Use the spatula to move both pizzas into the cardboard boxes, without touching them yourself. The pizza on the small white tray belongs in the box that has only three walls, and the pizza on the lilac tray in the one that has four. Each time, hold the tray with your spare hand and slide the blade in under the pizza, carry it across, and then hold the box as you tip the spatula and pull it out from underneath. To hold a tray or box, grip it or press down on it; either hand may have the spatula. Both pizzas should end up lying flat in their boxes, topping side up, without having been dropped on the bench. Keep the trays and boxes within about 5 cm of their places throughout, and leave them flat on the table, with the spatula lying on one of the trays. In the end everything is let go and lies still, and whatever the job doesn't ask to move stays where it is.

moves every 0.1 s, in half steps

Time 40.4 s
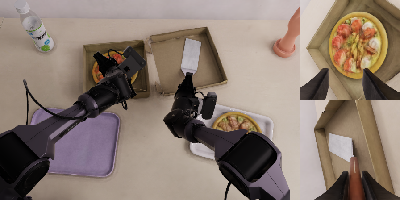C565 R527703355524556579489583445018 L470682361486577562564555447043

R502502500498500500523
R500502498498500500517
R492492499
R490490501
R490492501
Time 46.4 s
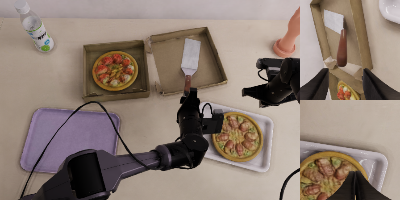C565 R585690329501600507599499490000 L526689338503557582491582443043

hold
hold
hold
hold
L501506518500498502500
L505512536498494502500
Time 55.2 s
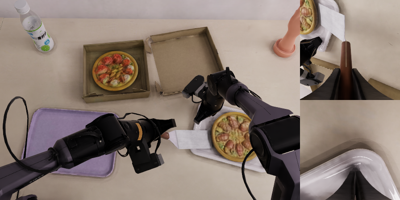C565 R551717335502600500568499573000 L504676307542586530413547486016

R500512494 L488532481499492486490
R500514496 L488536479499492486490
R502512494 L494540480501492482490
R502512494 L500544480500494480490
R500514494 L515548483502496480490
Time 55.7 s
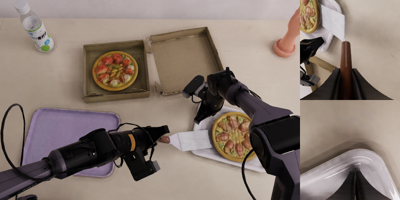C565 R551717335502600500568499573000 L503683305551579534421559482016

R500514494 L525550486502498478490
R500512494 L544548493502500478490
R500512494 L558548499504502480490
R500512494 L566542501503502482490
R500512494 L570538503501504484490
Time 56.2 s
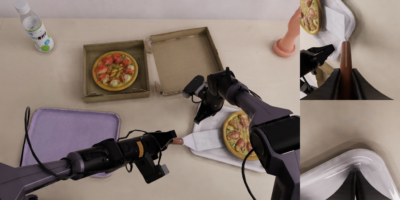C565 R551717335502600500568499573000 L514691306562569537431571484016

R500514494 L562538499501502486490
R500512494 L554540498501502484490
R502512496 L542536497501502486490
R502512494 L536534495501502488490
R500514494 L530522494500504494490
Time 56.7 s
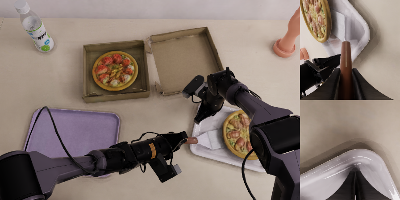C565 R551717335502600500568499573000 L524698308570561538439578486016

R500514494 L528514494
R500512494 L524508494
R500512494 L521508492
R500514494 L519506492
R502514494 L519506492
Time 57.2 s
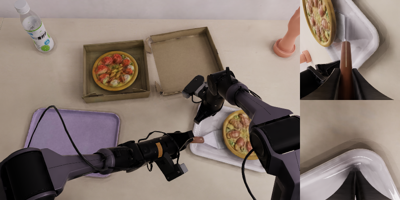C565 R551717335502600500568499573000 L529698308571560537440579487016

R502512494 L518506495
R500512494 L518506495
R500514494 L509504491500502498490
R500514494 L499502488500502494490
R500512494 L493492485501500490490
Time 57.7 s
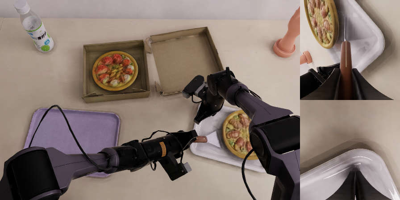C565 R551717335502600500568499573000 L531699309571560537441579486016

R500512494 L493482485501500486490
R500514494 L495474486503500484490
R502512494 L497470488501500486490
R502512494 L501464490503500486490
R500514494 L505458492503500486490
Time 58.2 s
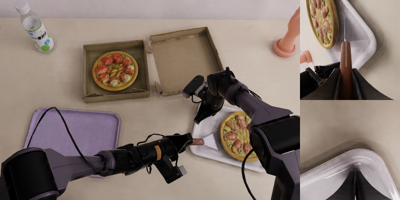C565 R551717335502600500568499573000 L528700307573558537443581486016

R500512494 L508450493503500486490
R500512494 L510448495503500484490
R500512494 L508454495503500486490
R500514494 L508462493503500488490
R500512494 L508468493503500488490
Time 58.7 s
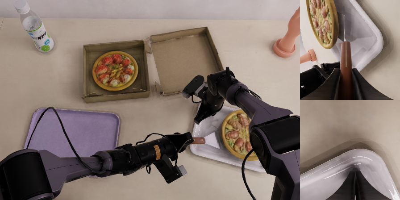C565 R551717335502600500568499573000 L528696307574556537445582487016

R502512494 L508470493503500490490
R502514494 L508470495501500490490
R500514494 L508468497501500488490
R500512494 L506472498501500490490
R500512494 L506480498501500492490
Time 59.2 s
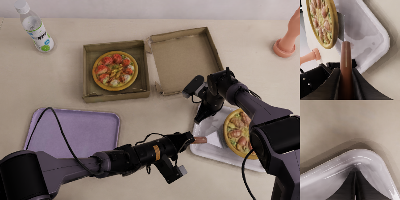C565 R551717335502600500568499573000 L529693307576553538448584487016

R500514494 L504492498
R500512494
R500512494
R502514494
R502514494
R500512494
R498494500500500500500
R498478504502500502500
R498450506504502502500
R497422508506502504500
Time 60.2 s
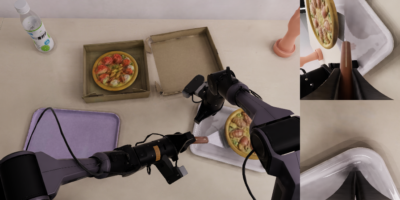C565 R551714335502600500568498574000 L529692306577552538449585487016

R495410508508502503500
R495404510510502503500 L491496511500498500490
R497402508512502505500 L484490521500494500490
R497406508512502505500 L480486528500492500490
R499402508514502505514 L471480538500490500490
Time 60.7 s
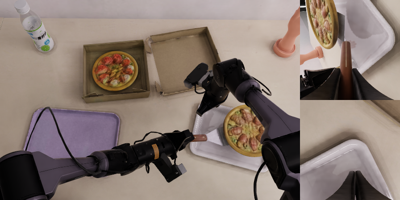C565 R550699336501600507568495573000 L528692308576551539449585487016

R500400506514504505506 L463476545500486500490
R502402506515504507500 L464476547500486502490
R508408521519512511500 L458476553500484502490
R515412539523520514505 L451474562500482502490
R513436533517518511505 L464480547500486500490
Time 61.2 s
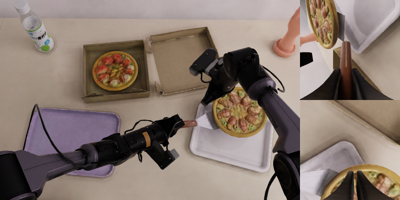C565 R551682340497598518571489570004 L520687318572552547451585481016

R514458545517524515506 L464478551500484500490
R516476557517528517505 L460474557502482500490
R522484573520534519506 L453474570502480500490
R526492580520536521500 L450472580502478500490
R528498580520534521506 L450476582500478498490
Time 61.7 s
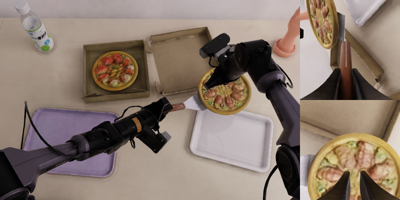C565 R555681351493595529583489555013 L512684330565552556454585475016

R530498580520534521505 L452480580500478500490
R530494572520532519506 L454484580502478500490
R529492566517530517500 L456490580502480500490
R526490556515526515500 L462496575500482500490
R524490550513522513500 L465502567498484502490
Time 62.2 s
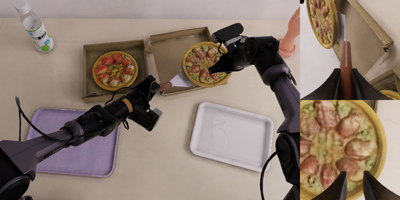C565 R561683362491591540592493538019 L503681346557550565459586470016

R521490542513518511500 L472504556498486502490
R519490539511516511500 L476504548498488504490
R517488533511516509505 L479502542498490502490
R516488531511514509505 L481502538498492502490
R514488527509514509500 L484502531498494502490
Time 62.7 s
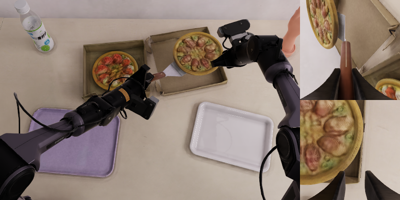C565 R564684367491589545595495530024 L499682354552551568460585466016

R514488527509512507500 L486502527498494502490
R510488521507510508500 L490502521
R510486521507508508500 L491500519
R512486521509510507500 L490500521500496502490
R512486519508508505500 L491500519
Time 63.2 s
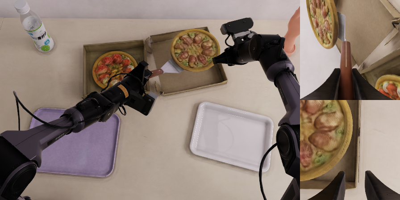C565 R565684369491588547597496526024 L497682357550552569460585465016

R512486519506508506500 L489500519
R512488519506508506500 L488500521498494500490
R509488515506508506500 L489500517
R507488513504508506500 L493500513
R505488512504506506500 L495500510
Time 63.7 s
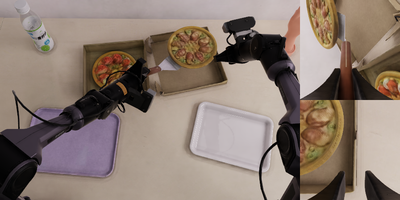C565 R566684371491587548597496524024 L496682359549552570461585464016

R505488510504506506500 L497500508
R505486510504504504500 L497500508
R505486510504504504500 L497502508
R503488508504504504500 L496500506
R502492506 L498500504
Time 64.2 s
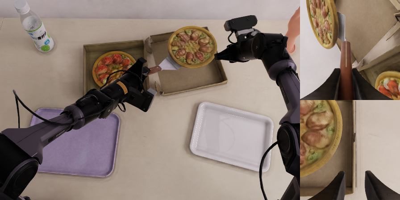C565 R567683372491586550598498522024 L496682359549552570461585464016

R500496502
R500496502
hold
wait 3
R500518500
R498538502
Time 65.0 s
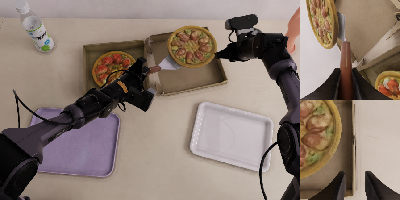C565 R567683372491585551598498521024 L496682359548553570461585464016

R498564500
R500586496
R499594492
R499590492
R499578492
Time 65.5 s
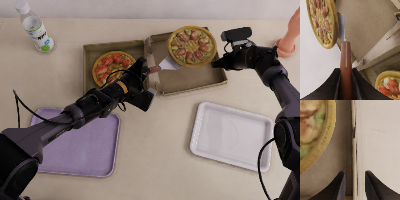C565 R567696372491585551598499520024 L496682359548553570461585464016

R498568494
R500558494
R498552494
R499546492
R499540490
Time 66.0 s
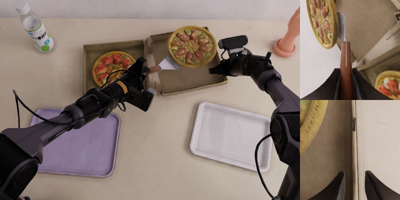C565 R567707373491585552598499520024 L496682359548553570461585464016

R499536490
R499534490
R499534490 L500504504496502504490
R499534490 L503510508493502509490
R499532490496496498500 L505516512487502517490
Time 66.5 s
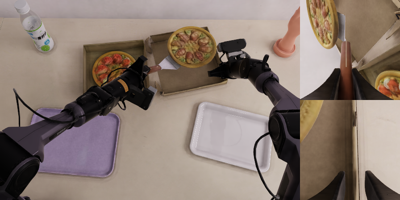C565 R567711373490585552598499520024 L496682361547555569458583462016

R499532490496496498500 L505522514484504521490
R499526490496498498476 L505520516482504523490
R499522490496498498476 L505518516482506523490
R499518488496498498490 L507512513482506521490
R499516488494498498495 L507510513483504519490
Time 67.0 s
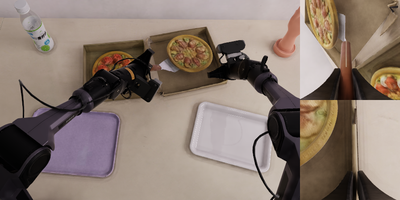C565 R567712373490585552598499521006 L498685365540569560446571455016

R499516488494498498495 L501504510483504519490
R499516488494498498495 L494498506484506521490
R499516488 L482488495484508523490
R499514490 L471480484484508523490
R499514490 L462472477484508523490
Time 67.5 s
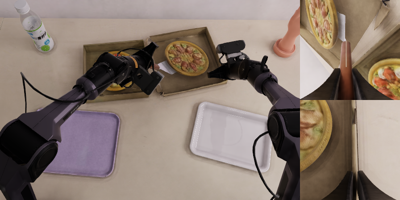C565 R567712373490585552598499520006 L497682366533579551436558451016

R499512490 L456468475484506523490
R499512490 L451466470482508523490
R499512492 L447468466482510525490
R499510492 L441478459486508521490
R499510492 L438488451487506517490
